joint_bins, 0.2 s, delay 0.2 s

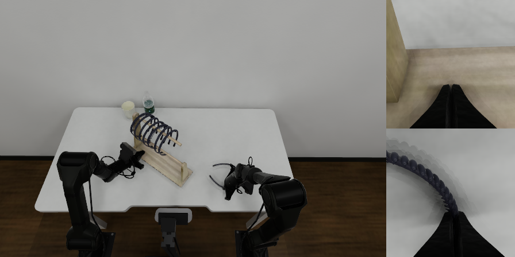R joints 13 94 -33 22 27 98, 231 -222 24, 6 21 -98, -96 28 0, 3. L joints 2 124 -40 40 -56 -6, 413 184 21, 71 -54 -45, -61 -79 0, 0. Camera -104 -50 982, 57 -2 -82, -1 -100 2

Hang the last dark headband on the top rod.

137 111 129 109 120 117 0 127 128 128 126 128 130 0
